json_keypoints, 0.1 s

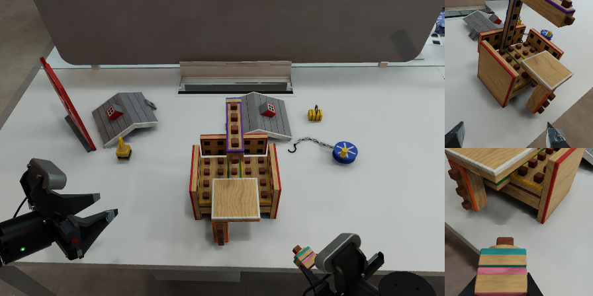R 215 -135 117, 70 56 -44, 62 -78 0, 31. L 265 221 235, 63 -69 -36, -64 -72 26, 60. Camera -1 -1 701, 64 4 -77, 2 -100 -3
{"right": {"points": [130.9, -202.3, 169.5, 199.5, -115.3, 117.0, 231.0, -155.0, 116.8]}, "left": {"points": [189.7, 304.0, 278.2, 239.7, 192.7, 245.1, 290.5, 250.3, 224.1]}}

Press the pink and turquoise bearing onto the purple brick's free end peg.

{"right": {"points": [121.6, -202.9, 178.2, 193.1, -115.7, 135.9, 207.5, -129.5, 136.6]}, "left": {"points": [201.4, 284.7, 285.0, 241.6, 169.2, 252.4, 294.4, 223.2, 225.2]}}
